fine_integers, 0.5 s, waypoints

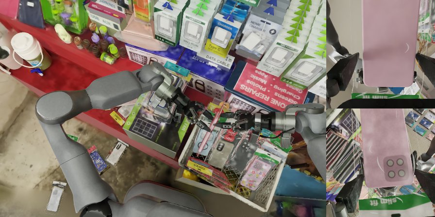R 412 -63 590, -13 92 -37, -71 17 68, 82. L 391 -56 570, -36 -92 -15, 70 -16 -69, 88. Camera 137 60 1392, 31 9 -95, 29 -96 0
41172,-6329,59009,-10151,21205,15311,8159,39073,-5644,56987,12159,18334,-18413,8768

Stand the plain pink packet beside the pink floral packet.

40908,-9132,57057,-8584,22738,13454,3985,40125,-2055,57263,12146,18325,-18443,8820
